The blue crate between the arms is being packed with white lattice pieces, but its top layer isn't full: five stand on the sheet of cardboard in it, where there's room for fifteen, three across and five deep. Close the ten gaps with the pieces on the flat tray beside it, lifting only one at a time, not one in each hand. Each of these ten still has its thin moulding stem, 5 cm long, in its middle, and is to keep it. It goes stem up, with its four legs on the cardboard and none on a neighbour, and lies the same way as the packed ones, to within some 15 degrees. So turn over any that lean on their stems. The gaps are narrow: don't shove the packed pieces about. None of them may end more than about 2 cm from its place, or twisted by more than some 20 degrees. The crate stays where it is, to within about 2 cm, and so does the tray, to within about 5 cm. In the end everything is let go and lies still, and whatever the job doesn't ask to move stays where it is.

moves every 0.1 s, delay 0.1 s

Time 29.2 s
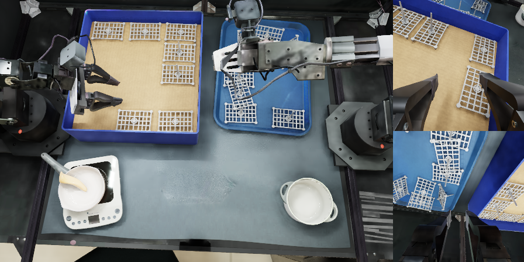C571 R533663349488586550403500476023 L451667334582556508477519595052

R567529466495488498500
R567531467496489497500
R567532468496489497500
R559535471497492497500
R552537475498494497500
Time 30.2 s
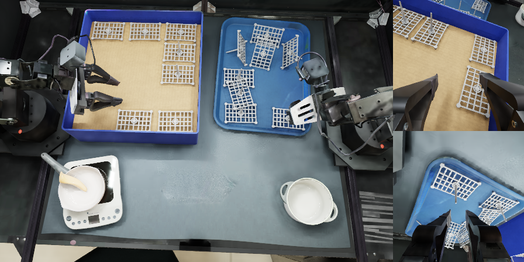C571 R566683331479588542409497459023 L451667334582556508477519595052

R504507501501500496500
R504507501501500496500
R503507500500500496500
R503506500500500497500
R502504500
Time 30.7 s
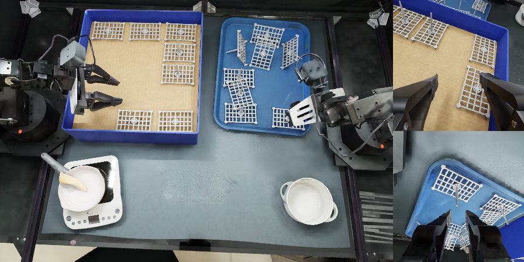C571 R566685331481589542409499459023 L451667334582556508477519595052

R501502500
hold
hold
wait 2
R500511501
R500522501
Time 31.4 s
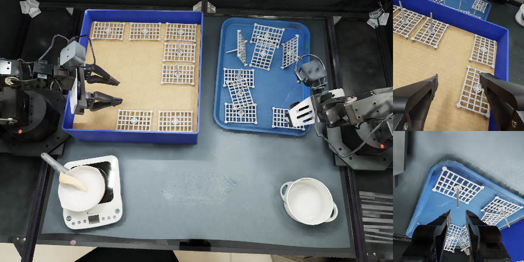C571 R566687331481589542409500459023 L451667334582556508477519595052

R501526501
R500524501
R500515501
R501507501
R501502501501500500493
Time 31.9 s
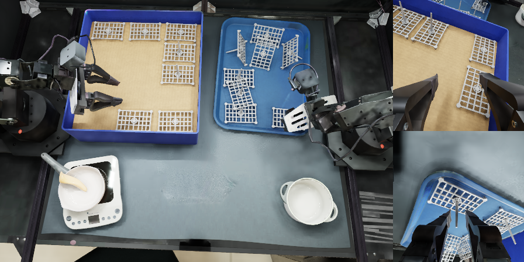C571 R566695331481589542409500458022 L451667334582556508477519595052

R501500501501501500493
R500500501501501500495
hold
hold
hold
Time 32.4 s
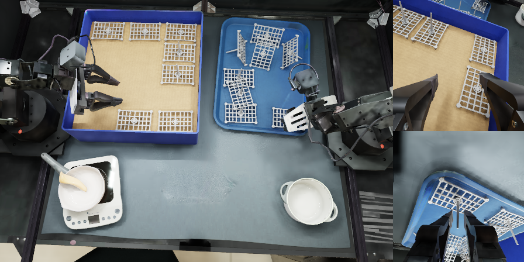C571 R566695331482589542409500459016 L451667334582556508477519595052

R500500499500500500483
R500500499500499500483
R500500500500499500495
hold
hold
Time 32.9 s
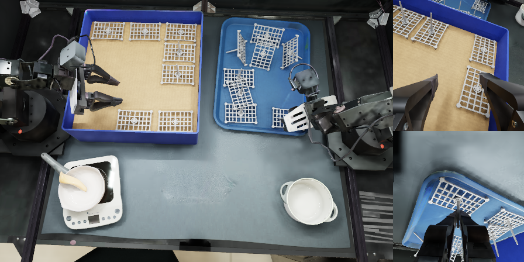C571 R567694331482589542409501459002 L451667334582556508477519595052

hold
R498484500
R497468500
R476455502
R456450503
R439453505499501502498
R431458507
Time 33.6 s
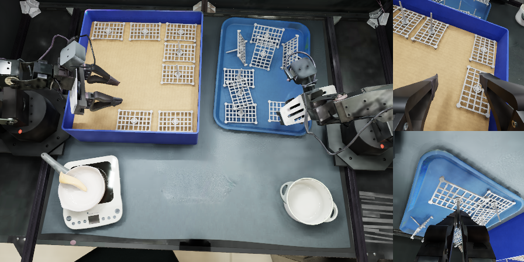C571 R556679332482589542410502457002 L451667334582556508477519595052

R426461507499499502498
R424463508
R423463508499499502498
R423462508499499502498
R424462508499499502498
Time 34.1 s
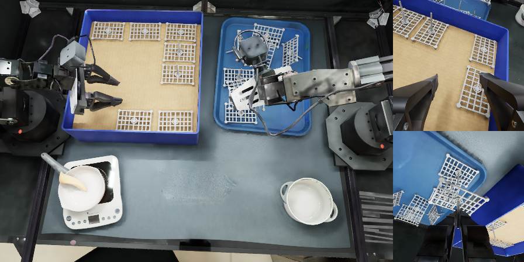C571 R521664336482589541411503454002 L451667334582556508477519595052

R425461509499499503498
R428464509499499503498
R431466509500499503498
R435483509500500503498
R437498508499500504498
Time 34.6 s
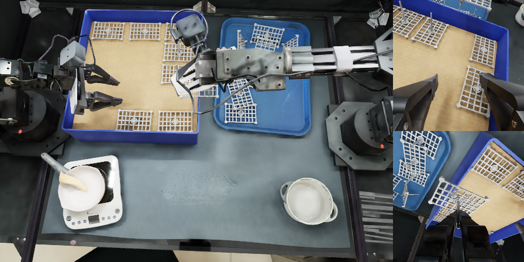C571 R491656338481590540413504451002 L451667334582556508477519595052

R459520508499500504498
R479535507500501504498
R492534506500501504498
R499531505500501503498
R500514505500501503498
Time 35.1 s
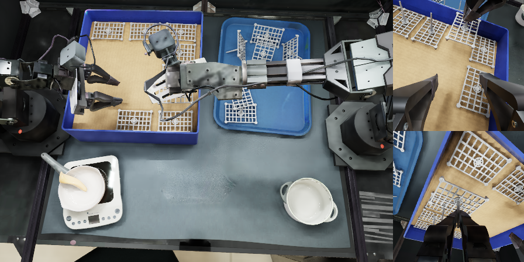C571 R484672339481590540413503451002 L451667334582556508477519595052

R499500505500501503498
R498492506500501503498
R498489505500501503498
R498489506500501503498
R498489506500501503498
R498490505500501503498
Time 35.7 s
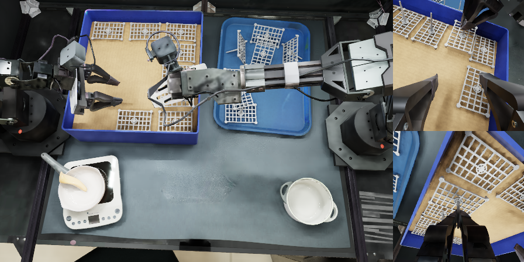C571 R485675340481590540413503451002 L451667334582556508477519595052

R498490502
R498491500
R499491500
R499494500
R499497500
